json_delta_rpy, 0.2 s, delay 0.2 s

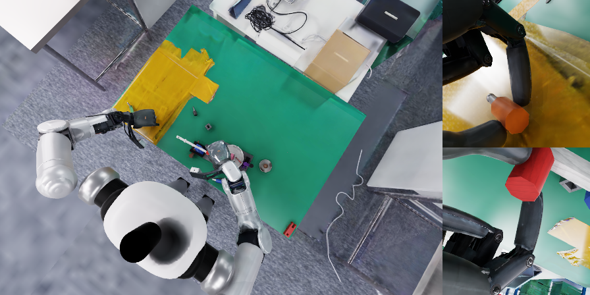R 343 35 154, 9 31 -95, 57 76 30, 18, tips 70 131 57, 54 126 141, 33 96 74, 11 104 76, -12 113 68. L 293 384 15, 20 -1 -98, -45 89 -10, 15, tips 43 -128 80, 5 -127 144, -10 -96 73, -31 -98 75, -50 -97 68. Camera 291 -68 1117, 11 7 -99, 59 -80 1

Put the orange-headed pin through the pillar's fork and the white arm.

{"right": {"grip": 0.09}, "left": {"position": {"x": -0.1, "y": 0.2, "z": 12.7}, "grip": 0.06}}
